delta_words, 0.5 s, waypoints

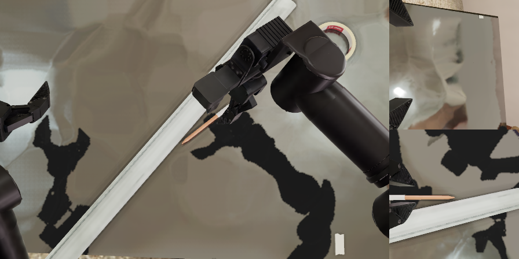R 49 982 280, -27 94 -22, -64 0 77, 26. L -329 881 327, 22 58 79, 96 0 -27, 103. Camera 1039, 0 97 24, 100 0 0

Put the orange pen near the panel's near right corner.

R left 3 down 37 near 1 ccw 1 close 1
